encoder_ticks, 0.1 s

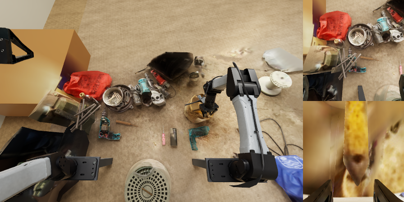R joints -6 183 111 -45 11 -20, 305 -374 177, -46 -14 -88, 28 -96 1, 47. L joints 12 76 98 -83 6 12, 275 352 811, 49 1 -87, -2 -100 -2, 98. Camera 55 2 1059, 37 1 -93, 1 -100 0
1977,4132,3312,1541,2169,1825,47,2186,2914,3160,1104,2111,2189,98

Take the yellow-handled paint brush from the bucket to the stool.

1975,4149,3330,1552,2163,1825,46,2186,2914,3160,1104,2111,2189,98
